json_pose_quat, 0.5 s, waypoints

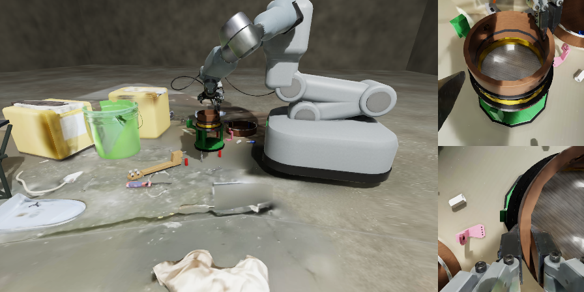R 353 -101 220, -17 20 -97, 80 60 -2, 10. L 368 19 306, 19 -74 -64, -97 -25 0, 100. Camera 43 1275 603, 20 -89 -40, -98 -22 0
{"right": {"position": [0.353, -0.101, 0.220], "rotation": [0.119, -0.446, -0.886, -0.051], "gripper": 0.010}, "left": {"position": [0.368, 0.019, 0.306], "rotation": [0.259, 0.717, -0.555, 0.334], "gripper": 0.100}}

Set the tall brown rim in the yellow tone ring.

{"right": {"position": [0.352, -0.101, 0.206], "rotation": [0.119, -0.443, -0.887, -0.050], "gripper": 0.000}, "left": {"position": [0.369, 0.019, 0.306], "rotation": [0.258, 0.717, -0.554, 0.335], "gripper": 0.101}}
